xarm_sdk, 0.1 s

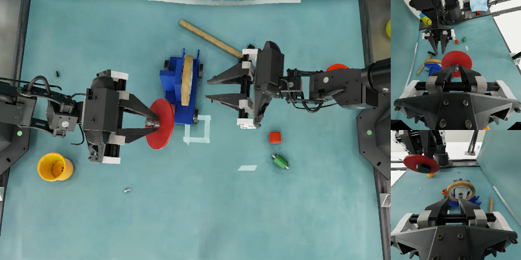R 73 -34 118, 9 93 -35, 100 -9 2, 25. L -11 83 180, 3 -80 -60, -99 7 -14, 15. Camera -151 8 782, 21 -1 -98, 1 -100 1
right.set_servo_cartesian([73.4, -33.5, 118.3, 176.9, -69.6, 87.7])
right.set_gripper_position(316)
left.set_servo_cartesian([-11.3, 83.3, 180.3, -166.6, -52.1, -104.6])
left.set_gripper_position(192)

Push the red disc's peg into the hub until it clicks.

right.set_servo_cartesian([86.3, -28.7, 150.4, 176.0, -70.2, 89.0])
right.set_gripper_position(301)
left.set_servo_cartesian([12.0, 89.1, 186.6, -166.2, -60.2, -106.0])
left.set_gripper_position(0)
